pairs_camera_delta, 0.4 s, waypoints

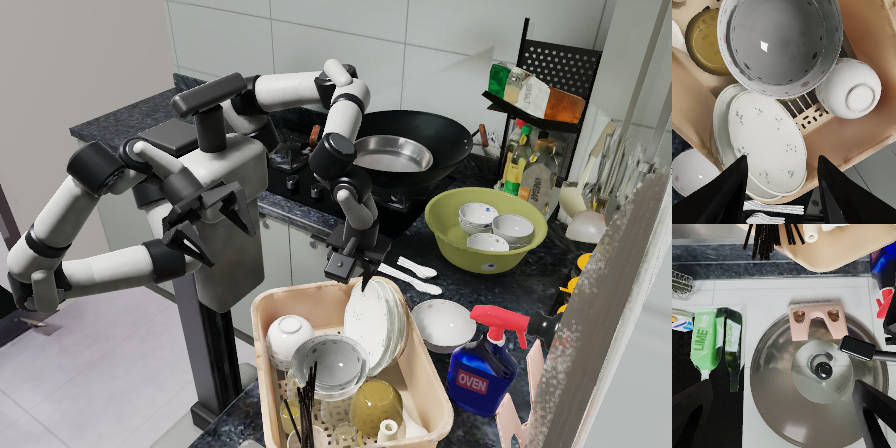R -166 32 852, 65 76 0, 57 -48 67, 89. L 30 104 1001, -12 83 55, -92 -30 26, 44. Base. Camera 955, 0 -83 -56

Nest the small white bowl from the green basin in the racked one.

done
